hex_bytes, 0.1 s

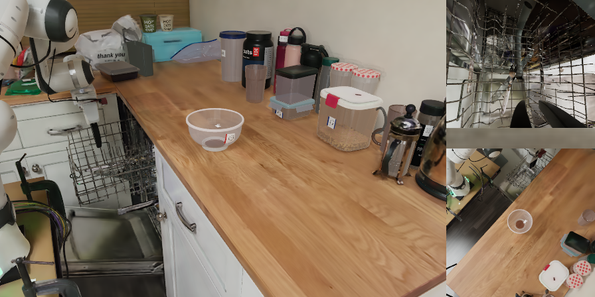R -476 583 1150, 24 92 -32, 41 -40 -82, 28. Camera 430, 0 46 89, 100 -1 0

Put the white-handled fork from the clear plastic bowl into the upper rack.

8058187C9800800800A6B
